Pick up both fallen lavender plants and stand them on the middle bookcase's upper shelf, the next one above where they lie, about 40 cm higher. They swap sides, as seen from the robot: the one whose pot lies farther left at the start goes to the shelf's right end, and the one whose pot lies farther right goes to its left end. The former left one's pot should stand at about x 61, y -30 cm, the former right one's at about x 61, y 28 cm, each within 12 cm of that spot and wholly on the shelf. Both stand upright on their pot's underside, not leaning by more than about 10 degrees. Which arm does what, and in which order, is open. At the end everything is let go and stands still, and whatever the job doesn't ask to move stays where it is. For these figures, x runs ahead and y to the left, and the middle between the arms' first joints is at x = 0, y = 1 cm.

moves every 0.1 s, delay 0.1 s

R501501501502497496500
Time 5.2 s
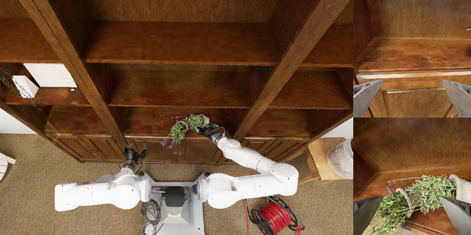C560 R542793405449544574585541534087e620714299 L437820381515535592599494486086e378736284

R502502502503494493500
R504504504505491489500
R506505505506489486500
R506505505506489486500
R505505506506489486500
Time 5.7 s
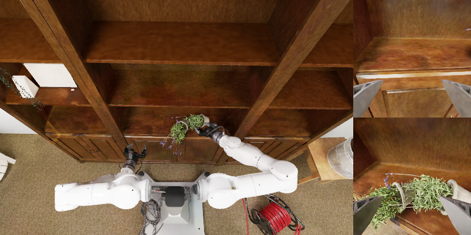C560 R544796407447547570585523548087e619712301 L437820381515535592599494486086e378736284

R505506507506488486500
R505506508506488485500
R505506509506488486500
R503506509506488486500
R504507510507488486500
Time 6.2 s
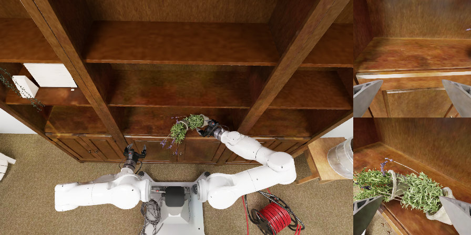C560 R546799410446554564574495567087e615705310 L437820381515535592599494486086e378736284

R503507510506487486500
R504508510505487486500
R503507512506487486500
R503509511506488487500
R503509511506487487500
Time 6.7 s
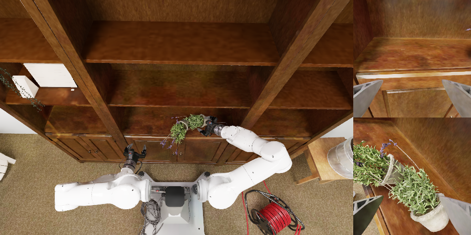C560 R548804415446562558553471580087e609700320 L437820381515535592599494486086e378736284

R503509512506487486500
R503508513505487486500
R502507512505488488500
R502506511504490490500
R501506508503492492500
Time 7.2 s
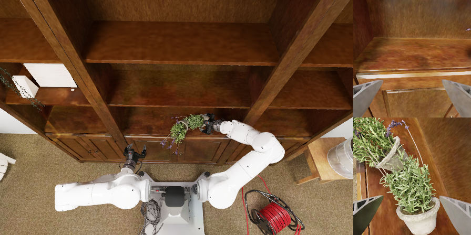C560 R549809420449569552525454585087e602698329 L437820381515535592599494486086e378736284

R500502505502496495500
R501503504502496496500
R501504505502494495500
R501504506502494494500
R500503506503494494500
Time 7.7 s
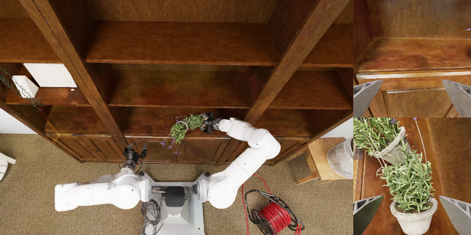C560 R550811423451572550511449585087e598697333 L437820381515535592599494486086e378736284

R500504505502495495500
R500502503501498498500
hold
hold
hold
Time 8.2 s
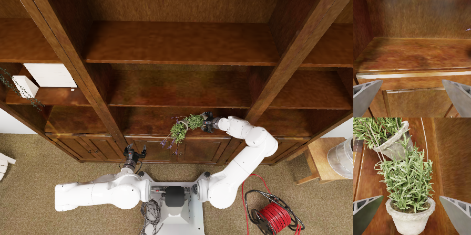C560 R550812425453573549504446584087e596698336 L437820381515535592599494486086e378736284

R492508504500498501500
R484517509499497501500
R483520514
R484519517
R487517515
R490513512
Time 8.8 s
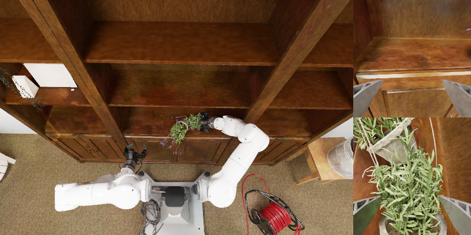C560 R543821429451574547502447585087e591704343 L437820381515535592599494486086e378736284

R493508510
R495506506
R497502504501500500460
R499500502501500500460
R500499501500500500460
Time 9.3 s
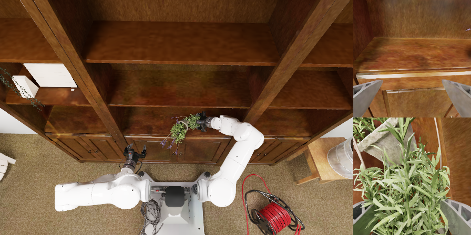C560 R541825433451573548502447584063e588708347 L437820381515535592599494486086e378736284

R500500500500500500460
R500500500500500500460
R499500500500500500476
R499500500500500500480
R500500500500500500480
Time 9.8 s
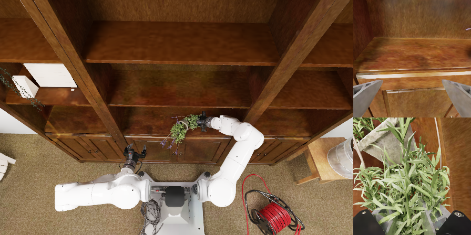C560 R541825433451573548502446584021e588708346 L437820381515535592599494486086e378736284

R500500500500500500480
R503493497
R506487494
R510481492
R512479490
R507487493
R502497497
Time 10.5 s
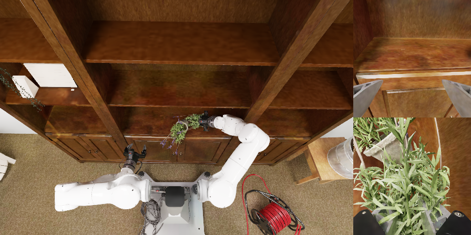C560 R544817430451573548502446584021e591702342 L437820381515535592599494486086e378736284

R501501498
hold
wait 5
R489491495499501503490
R479483490499502506490
R467472485499503509490
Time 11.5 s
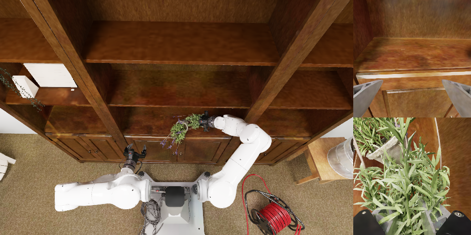C560 R542814428450572548504447585021e592700340 L437820381515535592599494486086e378736284

R462466483498504510490
R459462483499503511490
R459463481499503511490
R460464480498503510490
R458464480498503510490
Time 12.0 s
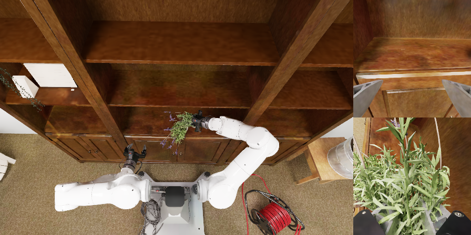C560 R524797419442564550519451585021e596693333 L437820381515535592599494486086e378736284

R458465480499503511490
R459466478499503511490
R459466477499503510490
R458465477499502510490
R459465477500502511490
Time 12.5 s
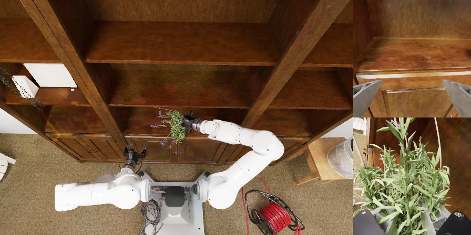C560 R504779409434554552533458585021e598688327 L437820381515535592599494486086e378736284

R461464478500503511490
R461464477499502510490
R461462478500501510490
R463461481501502510490
R463459481500502511490
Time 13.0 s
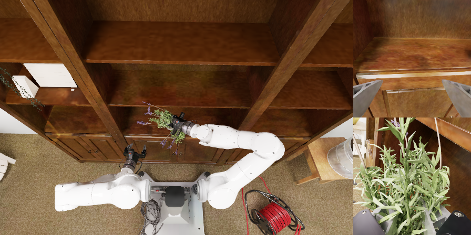C560 R485761399428542556545466583021e597685325 L437820381515535592599494486086e378736284

R464457483501501511490
R465455486501501511490
R467454491501502510490
R468452495502502510490
R469450502503503511490
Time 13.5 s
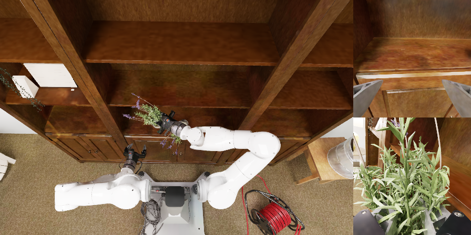C560 R468739393425528560554475580021e592681326 L437820381515535592599494486086e378736284

R472449507503504511490
R473451513502505510490
R473453517502505510490
R472456525502505511490
R472461531501506511490
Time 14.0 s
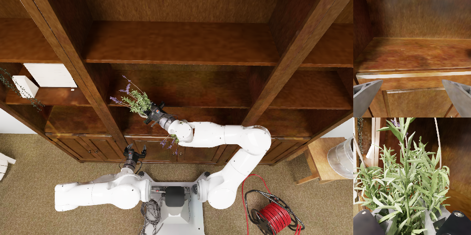C560 R454715399426512566564483575021e581676330 L437820381515535592599494486086e378736284

R477472533500505509490
R481482531500503507490
R483488532500503506490
R483492531501503505490
R484495532501503505490
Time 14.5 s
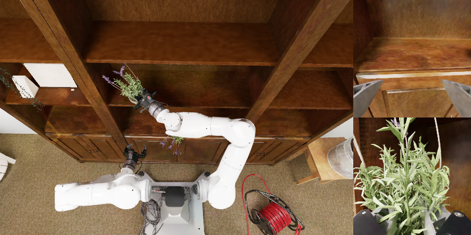C560 R443705415431502572572491569021e568677338 L437820381515535592599494486086e378736284

R485498534500503505490
R492499521500502503490
R492500521501502503490
R488503528501502504490
R487506531500502504490
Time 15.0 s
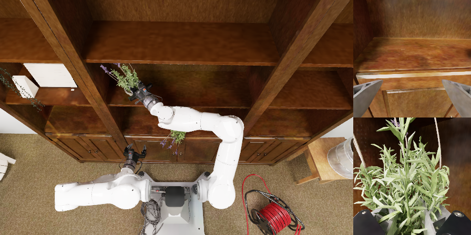C560 R437705428434497575575495566021e558681344 L437820381515535592599494486086e378736284

R492501521501501503490
R494499517501501503490
R494501517501501503490
R494503516
R495501513501501502490
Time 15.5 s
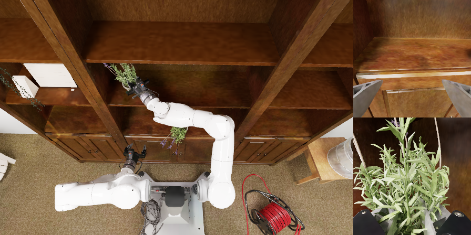C560 R433707439435494576576498565021e550687349 L437820381515535592599494486086e378736284

R496500511
R496501508
R497500507500501501490
R497500507
R497501507500500502490
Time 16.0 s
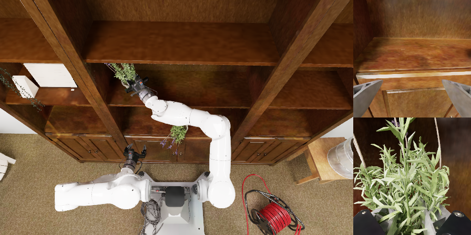C560 R431707443436492577577499564021e547690350 L437820381515535592599494486086e378736284

R497501507
R498500504
hold
hold
hold
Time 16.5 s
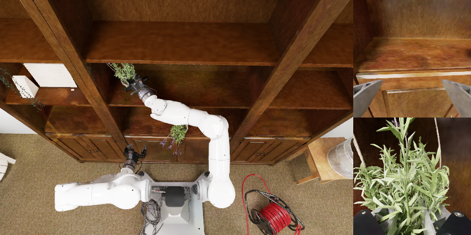C560 R430708445437491577577500564021e545692351 L437820381515535592599494486086e378736284

R499503500
R500506500
R500506500
R500506500
R499506499
R499505499
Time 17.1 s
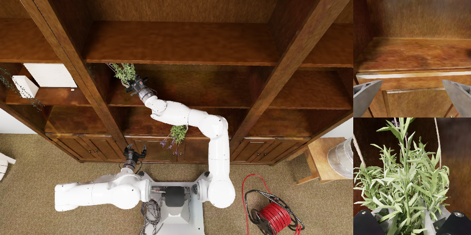C560 R430710446437491577577500564021e545693352 L437820381515535592599494486086e378736284

R499506499
R500507499
R500506499
R500506500
R499507500
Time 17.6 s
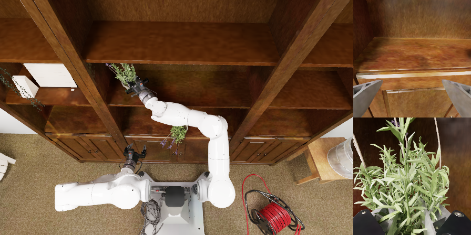C560 R430713446436491577577500564021e545694352 L437820381515535592599494486086e378736284

R499507500
R500509500
R500500500500500500490
hold
hold
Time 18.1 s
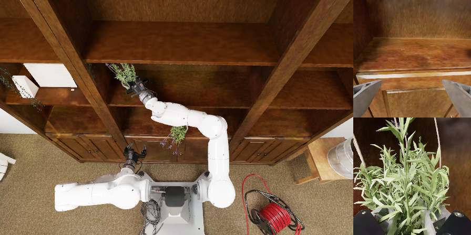C560 R430713446437490577577500564021e545694353 L437820381515535592599494486086e378736284

R500502500
hold
R500502500500500500540
R500502500500500500540
R500501500500500500540
R500501500500500500537
R500501500500500500523
R500501500500500500510
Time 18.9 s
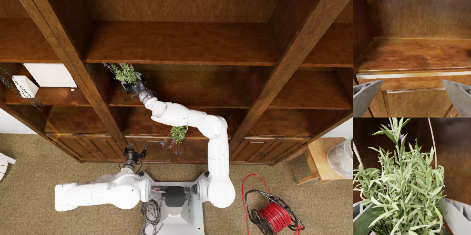C560 R430713446437490577577500564080e545694352 L437820381515535592599494486086e378736284

hold
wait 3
R506500492
R512500485
R518500478
R521501473
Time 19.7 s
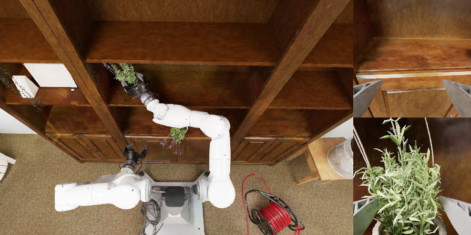C560 R433713442437490577577500564085e548692351 L437820381515535592599494486086e378736284

R514502480
R514502479
R520501475
R521501473
R517507471503496496500
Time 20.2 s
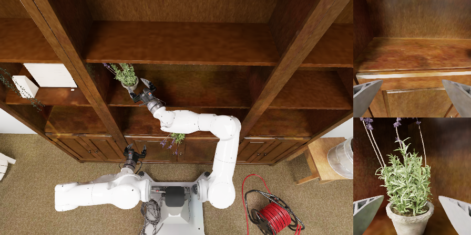C560 R443714430437490577577500564085e558686347 L437820381515535592599494486086e378736284

R515510469507492493500
R514511472507492493500
R512514472506492493500
R511516470506492493500
R511519469505492492500
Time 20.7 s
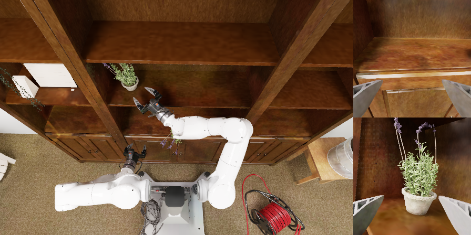C560 R450719415427489567568485572085e567681342 L437820381515535592599494486086e378736284

R506512481503495495500
R506512483503495496500
R507517476505493494500
R509523472504492492500
R506515482502494495500e513503497
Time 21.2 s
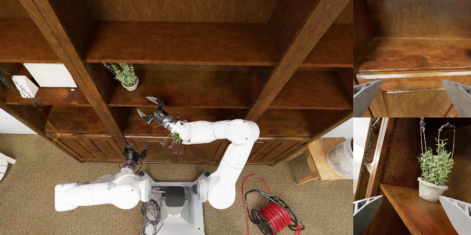C560 R454727403418493557556472578085e572679339 L437820381515535592599494486086e378736284

R507516485503494494500e513506499
R509523482504493492500
R510527481504493491500
R511529489504493490500
R513532494505493489500
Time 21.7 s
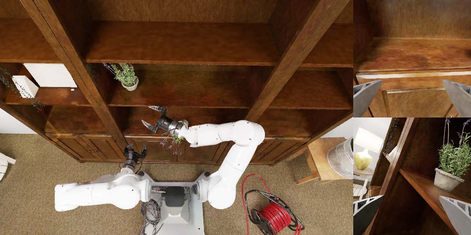C560 R458739394411501546541460582085e576680337 L437820381515535592599494486086e378736284

R513529499505495490500
R514528504504496489500
R515530508504497488500e503502501
R516529510504498488500e502503502
R518528511504498488500
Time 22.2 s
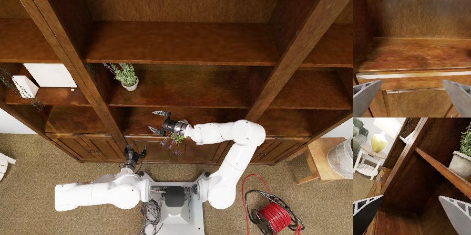C560 R465755394409516538525447581085e576680337 L437820381515535592599494486086e378736284

R520527513504498488500
R521525513504498488500
R522524513505499487500
R524523515505499487500
R524522513504499488500
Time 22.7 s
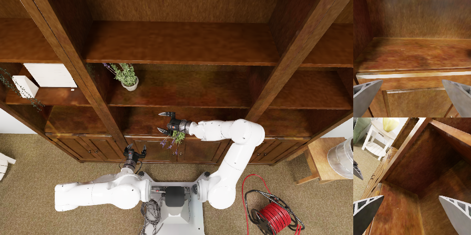C560 R476769400413533537509437577085e575680337 L437820381515535592599494486086e378736284

R526520515504500487500
R526520514504500486500
R525517514504500488500
R526518513504500488500
R528519515504500486500
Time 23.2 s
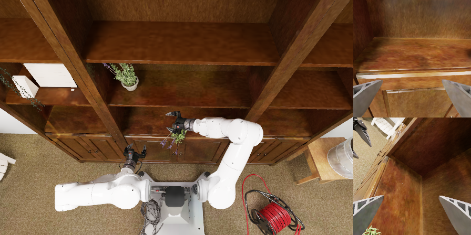C560 R488779407422549539494432573085e572678337 L437820381515535592599494486086e378736284

R526517513504500487500
R526516513504500487500
R528518513504499486500
R525516513503499488500
R525517513503500488500
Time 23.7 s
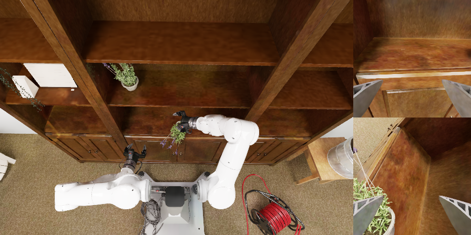C560 R502789413435563543477431568085e567676337 L437820381515535592599494486086e378736284

R527520513504500486500
R524517511503499487500
R523517511503499487500
R526520513504499486500
R521518510503500488500
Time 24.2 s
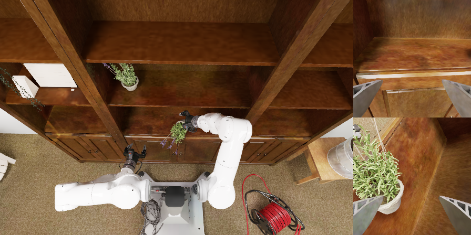C560 R515799419451574546460434564085e561677340 L437820381515535592599494486086e378736284

R519520511503500488500
R517522511504499487500
R515521510503499488500
R508516509503499491500
R505514507503499493500
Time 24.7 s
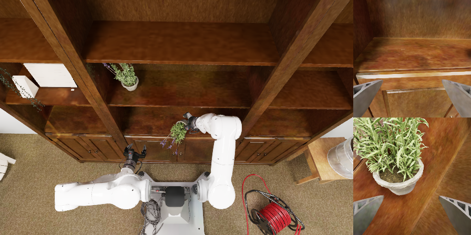C560 R523809424468580550446441560085e553681344 L437820381515535592599494486086e378736284

R502513505502499494500
R502510505502499495500
R501507504501499496500
R500506503501500497500
R501506504502500497500
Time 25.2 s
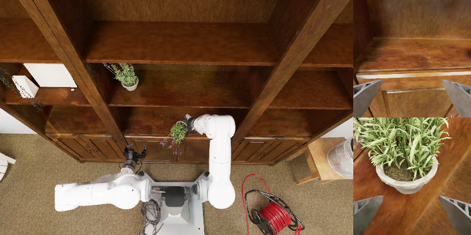C560 R525815426474582552440445557085e548685347 L437820381515535592599494486086e378736284

R500507503501499497500
R499506503501499497500
R500503503
Re504501501
R500499502
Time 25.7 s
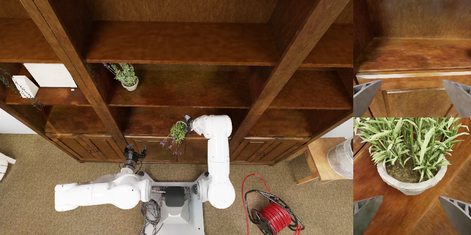C560 R525818427478582553437446556085e546687349 L437820381515535592599494486086e378736284

hold
hold
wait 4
R493508502496496499500
R485517505492493498500
R482518506492493502500
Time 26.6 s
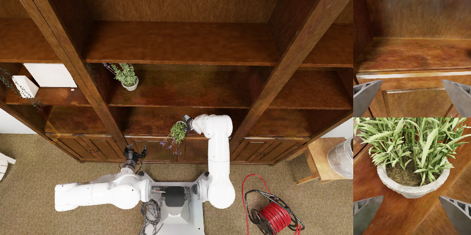C560 R524821427477584548434450556085e547689350 L437820381515535592599494486086e378736284

R482517504493494505500
R489515502494496505500
R490512502496496505500
R493508502497497503500
R495505501498498502500
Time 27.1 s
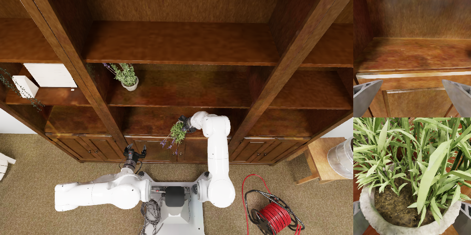C560 R516830428467587536432452555085e548698355 L437820381515535592599494486086e378736284

R497501502499499501460
R499501500500500501460
R499500500500500500460
R499500500500500500460
R499499500500500500460
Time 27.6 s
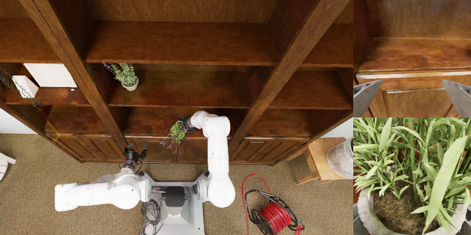C560 R516830428465587534432451555075e548700355 L437820381515535592599494486086e378736284

R502493500501501499490
R505488500503502498490
R509481501505503497490
R510479501505504496490
R507487500503503497490
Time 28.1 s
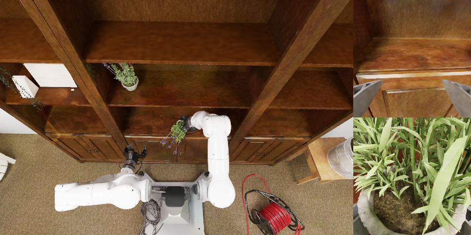C560 R518825428470587539432451555075e547695353 L437820381515535592599494486086e378736284

R502496499
hold
R500499502
R500499502
R500499501
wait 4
R505495492499503504490
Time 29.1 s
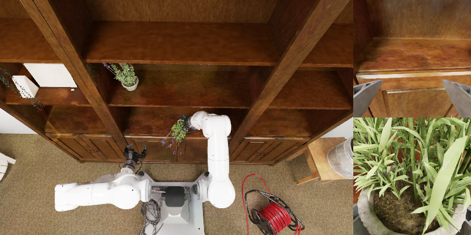C560 R519823428472587541432452556075e547692351 L437820381515535592599494486086e378736284

R509491483498507507490
R518480476496511510490
R521472472495513512490
R524464475495514513490
R522462473494513513490
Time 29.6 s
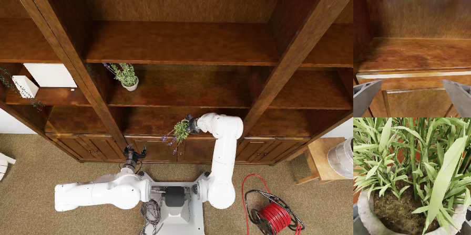C560 R526812420465583543451445568075e557682344 L437820381515535592599494486086e378736284

R522460476494513513490
R520460477494514513490
R519461478495514513490
R518461479495513513490
R519461479495513513490
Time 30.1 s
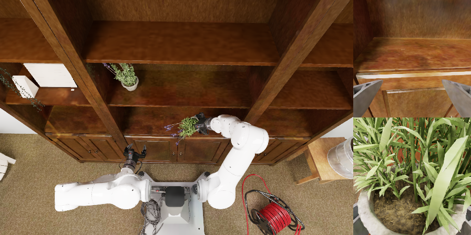C560 R537790409457578545483444581075e573669325 L437820381515535592599494486086e378736284

R518460479496514513490
R518460478496514513490
R517460477496514513490
R516459479497514513490
R514459480498514513490e508498447
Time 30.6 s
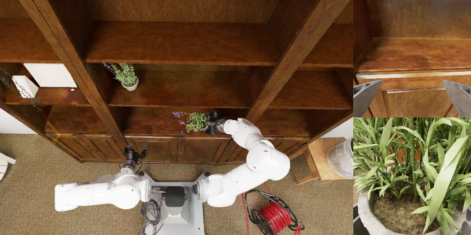C560 R547768399452571552518450585075e581662299 L437820381515535592599494486086e378736284

R515460484499514513490e505501450
R514460488499514513490
R515460494500515512490
R516460498501515512490
R517461503501515512490
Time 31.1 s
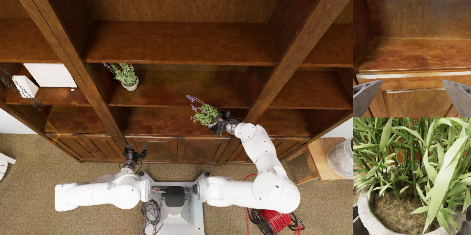C560 R555746393453560565551459575075e581662276 L437820381515535592599494486086e378736284

R517462508501515511490
R518463517501515511490
R517466522501515511490
R514473527501513509490
R513481531501511508490
